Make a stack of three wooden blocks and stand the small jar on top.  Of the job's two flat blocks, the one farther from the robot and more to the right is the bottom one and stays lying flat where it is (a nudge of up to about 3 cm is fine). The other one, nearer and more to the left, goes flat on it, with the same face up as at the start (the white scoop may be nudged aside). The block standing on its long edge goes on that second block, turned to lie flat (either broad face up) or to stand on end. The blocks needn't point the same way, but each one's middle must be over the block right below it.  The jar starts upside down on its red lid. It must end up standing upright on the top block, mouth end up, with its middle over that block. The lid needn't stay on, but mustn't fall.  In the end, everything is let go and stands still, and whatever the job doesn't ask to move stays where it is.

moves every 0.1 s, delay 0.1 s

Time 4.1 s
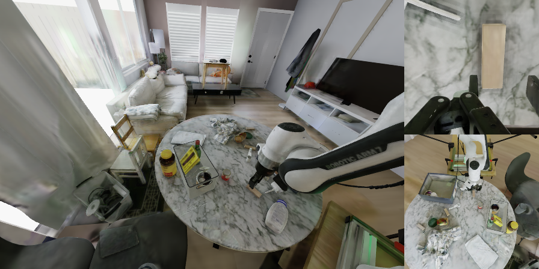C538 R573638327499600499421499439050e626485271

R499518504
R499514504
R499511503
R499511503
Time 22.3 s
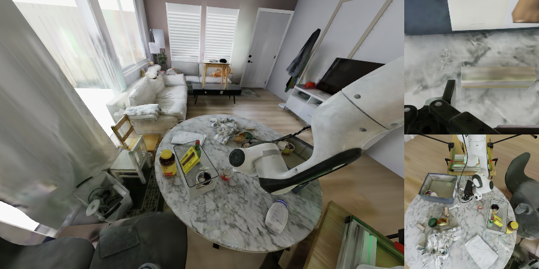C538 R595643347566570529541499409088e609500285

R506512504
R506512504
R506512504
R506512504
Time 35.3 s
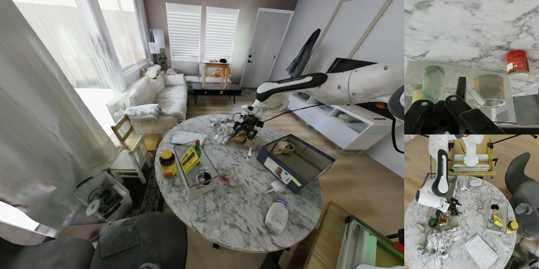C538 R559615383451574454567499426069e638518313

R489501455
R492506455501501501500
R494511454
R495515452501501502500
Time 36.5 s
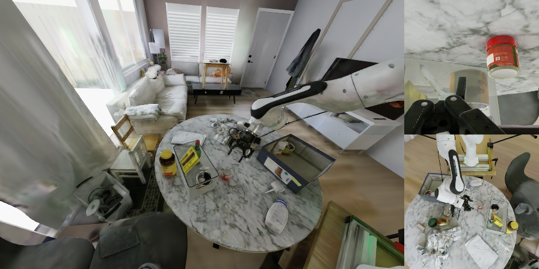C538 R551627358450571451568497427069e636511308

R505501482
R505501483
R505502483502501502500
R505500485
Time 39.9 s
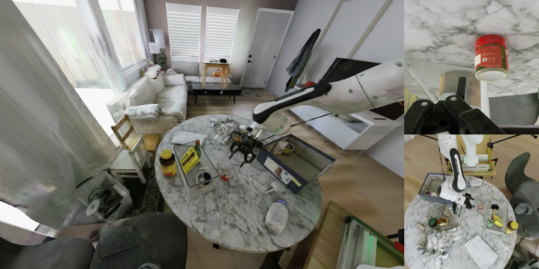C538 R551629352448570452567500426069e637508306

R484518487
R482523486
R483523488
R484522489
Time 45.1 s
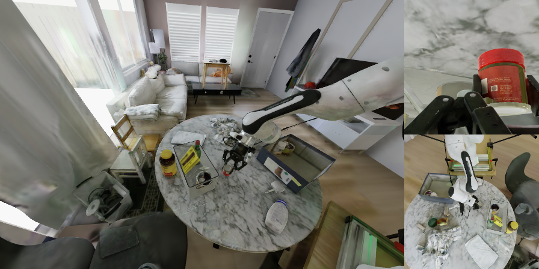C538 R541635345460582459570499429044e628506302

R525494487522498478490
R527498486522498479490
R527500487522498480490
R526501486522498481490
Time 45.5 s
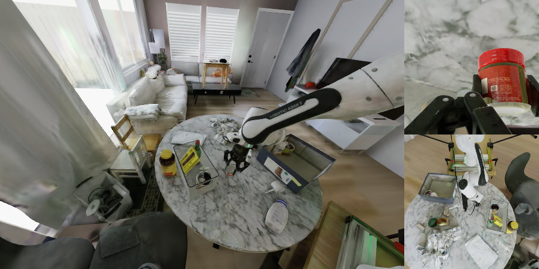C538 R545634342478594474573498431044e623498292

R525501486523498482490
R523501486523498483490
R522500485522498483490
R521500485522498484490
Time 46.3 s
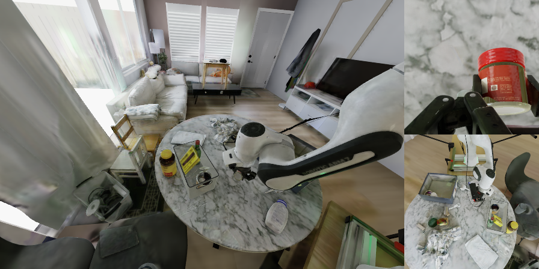C538 R557636337519596520576498435044e614492275

R518502483520496485490
R516505484520496485490
R514509486521496485490
R510516488520496485490
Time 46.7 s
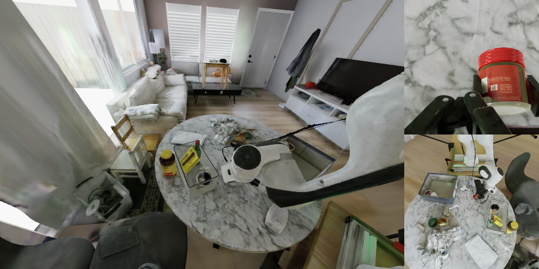C538 R563635334534585541578499437044e609492270

R506521490519496486490
R503522493514497490490
R498522496508497494490
R497521499503498498490
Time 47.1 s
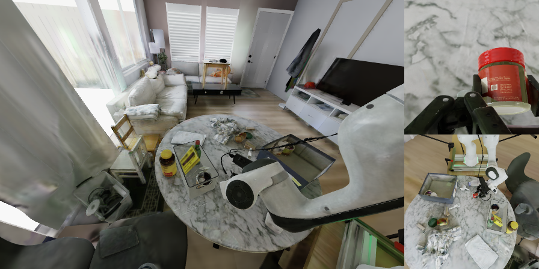C538 R565638331543572555579499438044e603495268

R497519501
R497519500
R497520498
R496519495
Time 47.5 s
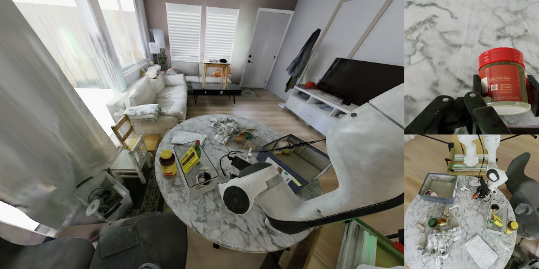C538 R565640332544570555578500438044e601497269

R496517495
R496515494
R495514494
R495513494
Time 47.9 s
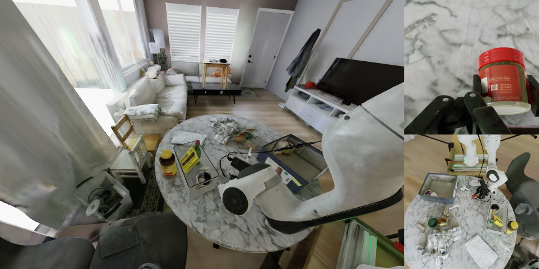C538 R565642332545570556578500438044e599498269

R495513494
R496512494
R497509495
R498505497
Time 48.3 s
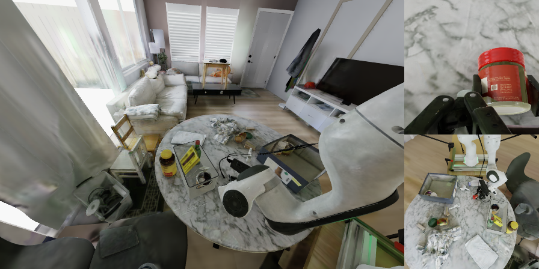C538 R565644331543571556579499439044e598499269

R498501499
hold
hold
hold
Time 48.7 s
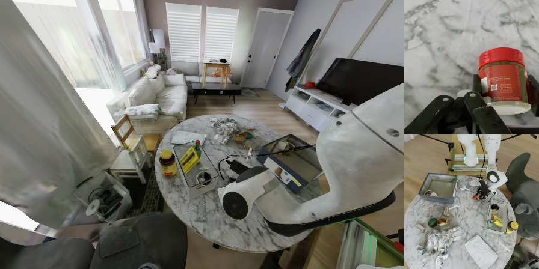C538 R564645331543571556580500440044e598500270

hold
hold
hold
hold
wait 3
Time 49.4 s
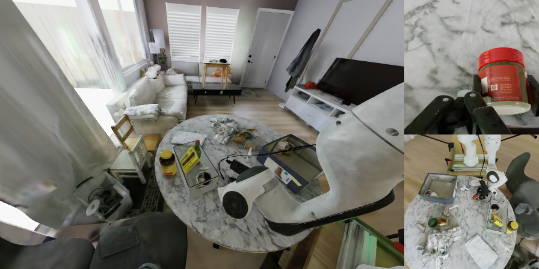C538 R564645331543571556579500439044e598500270

hold
R501499499500500499517
R501499499500500499517
R501499500500500499517
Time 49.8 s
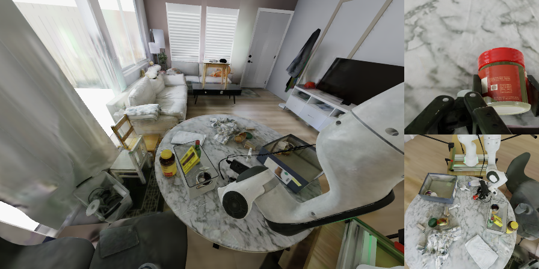C538 R564645331543571556580500439046e598500270

R501499500500500499511
hold
hold
hold
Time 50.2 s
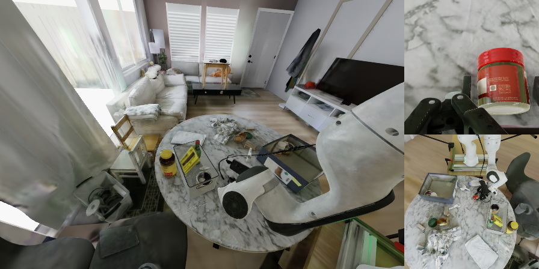C538 R564645331543571556580500439061e598500270

hold
hold
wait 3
R499500499494500505500
R499501498487500510500
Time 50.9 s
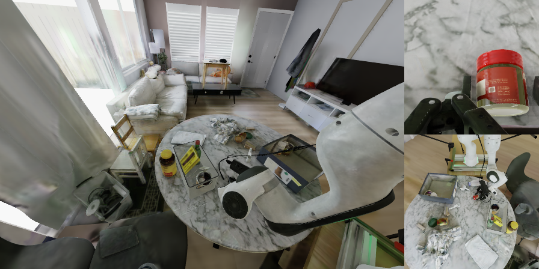C538 R564645331543571556580499440061e599499270

R499501498482500515500
R502499498479501517500
R504498496478501517500
R503498493478500518500
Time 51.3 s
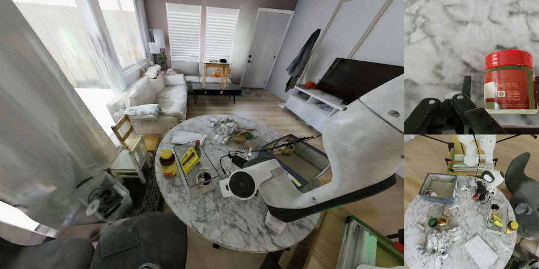C538 R563646332532586540580499439061e605496274

R501499491478500518500
R501499490478500518500
R501499491478500518500
R500499493479500518500
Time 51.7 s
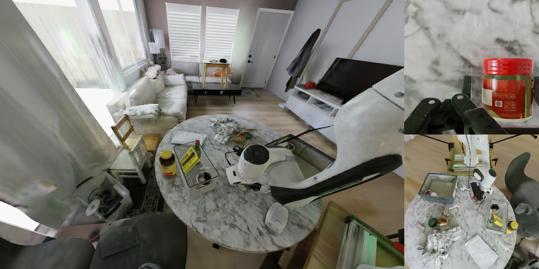C538 R563646331519596521579498439061e613494278

R500499494480500518500
R500499495480500518500
R499499496481500518500
R499500497481500518500
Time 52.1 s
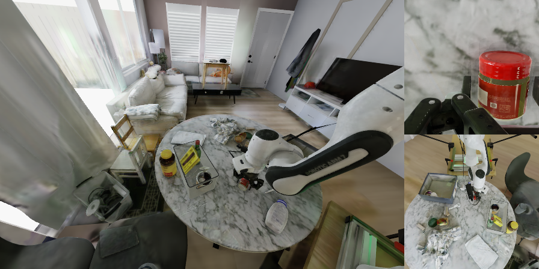C538 R563645330499600496580498440061e623493284

R498502498480500517500
R498505497479500516500
R495506499478501517500
R492506501478501517500
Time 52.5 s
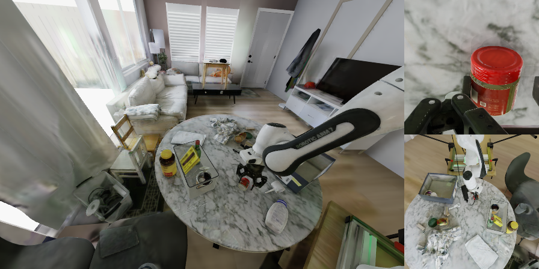C538 R564644328486597479580499440061e631494290

R490505502478502518500
R489505502477502518500
R489505503483502514500
R489506504489502509500
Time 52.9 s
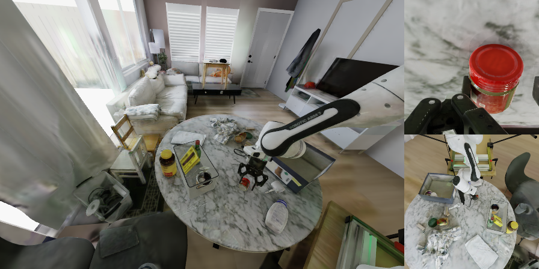C538 R565643328470585458580499441061e640500299

R490505503494502505500
R490503501497501503500
R492502501
R495501502
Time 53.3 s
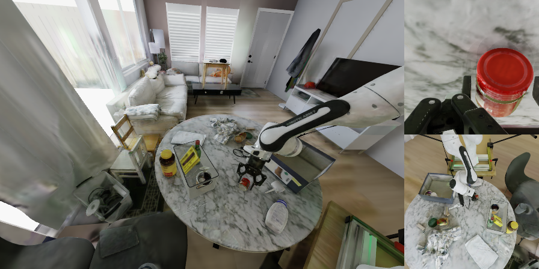C538 R563644328467583455580500441061e643503303

R498502502
R500503502
R501503501
R502503501
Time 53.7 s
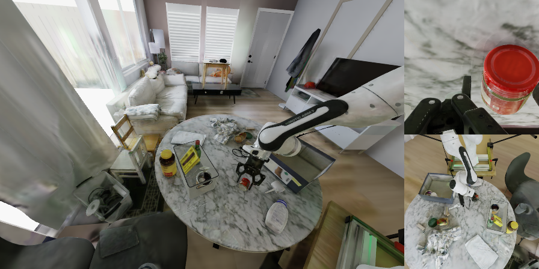C538 R562644328465582454580500440061e643504304

R502502501
R502501501
hold
hold
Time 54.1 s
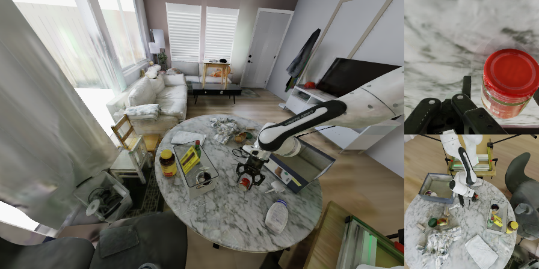C538 R562645329465582454580500440061e643505304

hold
hold
R501499499500500499460
R501499499500500499460
R501499500500500499460
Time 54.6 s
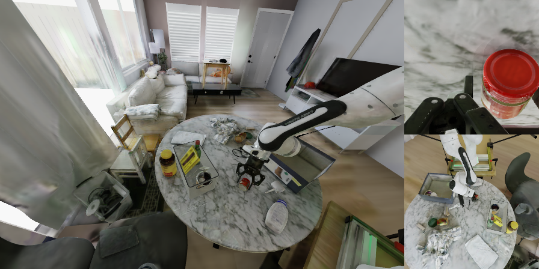C538 R562645329465581454580500440048e643505304

R500499500500500499460
R500499500500500499460
R500500500500500499460
R500500500501500499460
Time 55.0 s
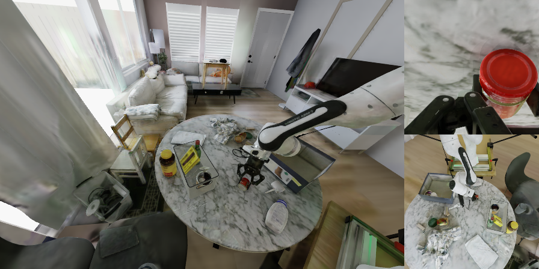C538 R562645329465581453580500440044e643505304

hold
hold
hold
hold
R503488503502501499490
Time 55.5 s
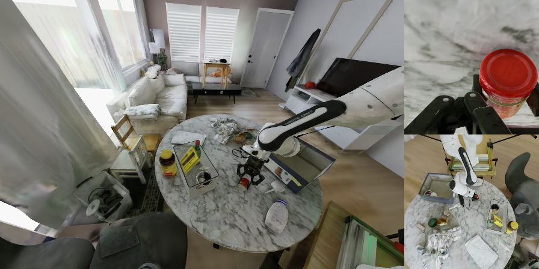C538 R562645328466582453580500440044e643504303

R504476505503501498490
R507467509509503493490
R509460510514505489490
R513460512518506485490
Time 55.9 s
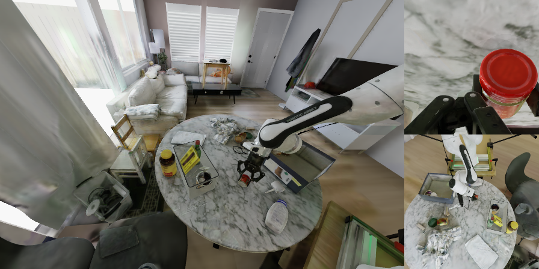C538 R562639333468585459578500438044e641499298

R516463514521506482490
R520469517522506480490
R523473521522506480490
R525478525522506480490
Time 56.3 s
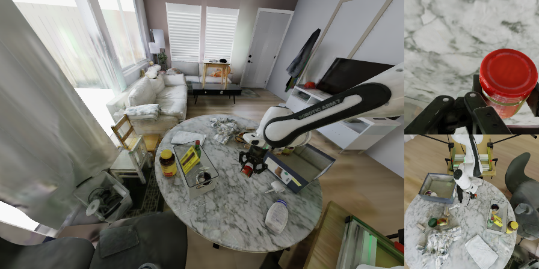C538 R565627339483596479575499433044e636490285

R525481528521506481490
R524485530521507482490
R522488531520507482490
R521492532519507482490
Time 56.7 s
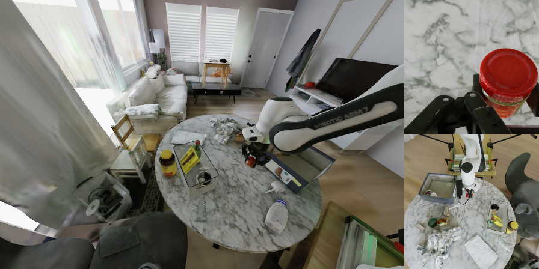C538 R571620349503600502570499429043e633486277

R519495533518506482490
R519499535517506481490
R518503537516507480490
R516509538515507480490
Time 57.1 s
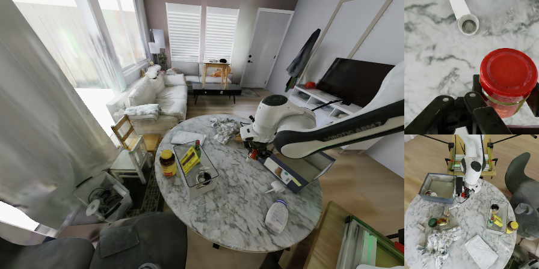C538 R577616358521596519566501425043e631486276

R514516538514507480490
R512523538514506480490
R512528539513506480490
R510532536512506480490
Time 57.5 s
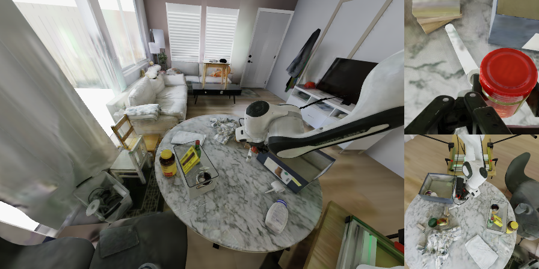C538 R584615370545582535560501420043e625490282

R508533532510505482490
R505532527508504485490
R502528519505502490490
R502526516504502492490
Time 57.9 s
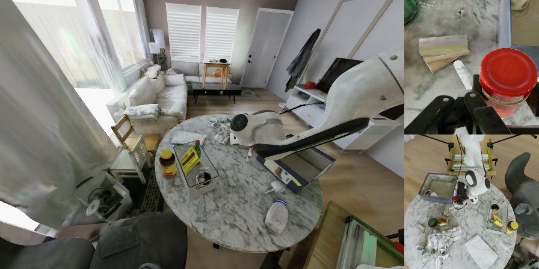C538 R587619378559570540556501417043e619497289

R502524513503502492490
R503523511502501492490
R502525510502501493490
R502526509502501493490
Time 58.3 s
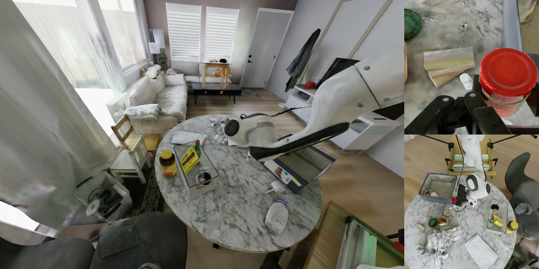C538 R589620381565563542554501416043e615502292

R502526509502501493490
R502526508501501493490
R501525506500500495490
R501524504499500496490
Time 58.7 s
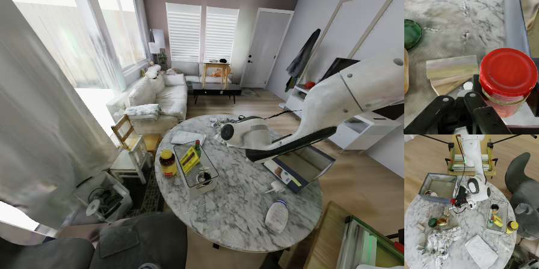C538 R589622384569558543552502415043e612505294

R501522502
R501520501
R500520500
R500520499
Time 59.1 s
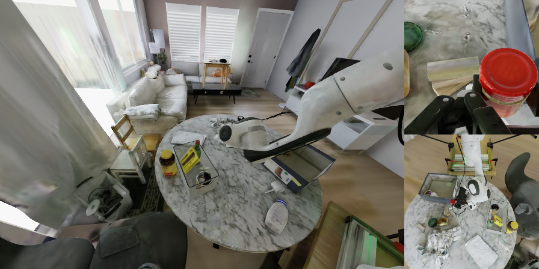C538 R589623385570557543552501415043e611507295

R500518499
R500514499
R499507500
hold
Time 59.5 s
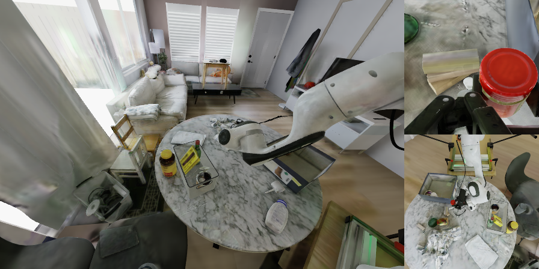C538 R590628384570557543552499415043e610509296

R499497500
R500496499
R501497498
R502498498
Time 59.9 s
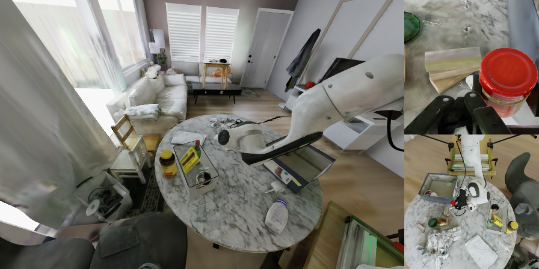C538 R589628385570557543552499415043e610510297

R502498498
R502498499
R502499499
R502498499
R502498499
R501499498
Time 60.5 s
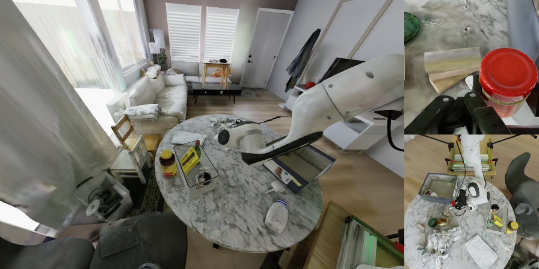C538 R589627385570557543552499415043e610510297

R501499498
R501500497
R501500498
hold
